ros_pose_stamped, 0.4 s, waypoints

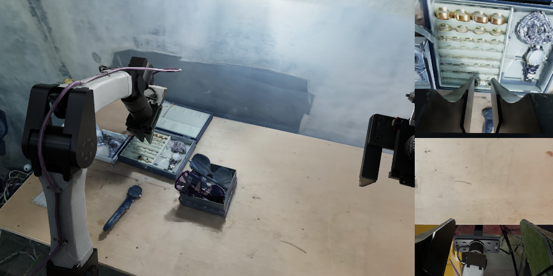R 278 -272 317, 48 2 -88, 2 -100 -2, 87. L 426 301 81, 33 2 -94, 3 -100 -1, 22. Camera -85 -79 717, 65 24 -72, 34 -94 0
right_pose: {position: {x: 0.2781, y: -0.2719, z: 0.3172}, orientation: {x: -0.968, y: -0.008, z: -0.249, w: 0.010}}
right_gripper: {position: 0.0870}
left_pose: {position: {x: 0.4263, y: 0.3010, z: 0.0812}, orientation: {x: -0.986, y: -0.013, z: -0.169, w: 0.010}}
left_gripper: {position: 0.0216}

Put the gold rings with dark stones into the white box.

right_pose: {position: {x: 0.2780, y: -0.2718, z: 0.3172}, orientation: {x: -0.968, y: -0.008, z: -0.249, w: 0.010}}
left_pose: {position: {x: 0.3890, y: 0.3129, z: 0.0693}, orientation: {x: -0.990, y: 0.012, z: -0.143, w: 0.000}}
left_gripper: {position: 0.0205}
